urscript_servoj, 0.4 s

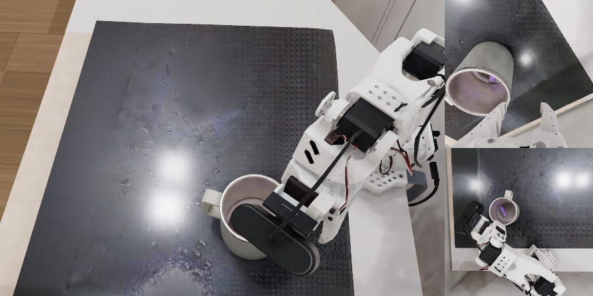R joints -51 -23 9 90 92, 106 142 135, 16 19 -97, -78 63 -1, 36. Camera 175 272 558, 6 -45 -89, -100 -8 -3
servoj([-0.8955, -0.3938, 0.1599, 1.5779, 1.6125])
rq_move(176)

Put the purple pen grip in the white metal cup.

servoj([-0.9067, -0.4114, 0.1712, 1.5792, 1.6125])
rq_move(173)
